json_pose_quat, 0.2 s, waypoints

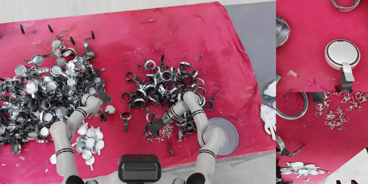R 280 -61 159, -39 69 -62, -88 -48 1, 25. L 420 203 29, 6 -4 -100, -66 -75 0, 17. Camera -5 2 1340, 42 -2 -91, -2 -100 1
{"right": {"position": [0.280, -0.061, 0.159], "rotation": [0.219, -0.772, 0.460, 0.380], "gripper": 0.025}, "left": {"position": [0.420, 0.203, 0.029], "rotation": [0.011, 0.934, -0.355, 0.034], "gripper": 0.017}}

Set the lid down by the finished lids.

{"right": {"gripper": 0.026}, "left": {"position": [0.420, 0.201, 0.028], "gripper": 0.035}}
